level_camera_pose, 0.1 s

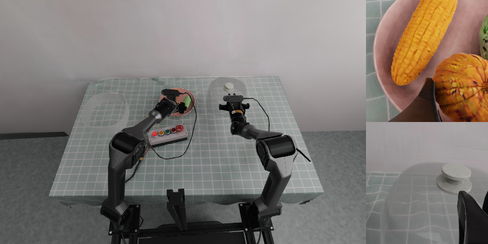R 225 740 621, 0 15 99, 100 -1 0, 17. L -61 802 608, 10 79 61, 99 0 -16, 62. Camera 884, -2 84 54, 100 2 0
R556685405500515599600499500017 L485700402510579561599500484062

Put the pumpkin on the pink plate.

R556685405500515599600499500018 L485703402510578561599500484021
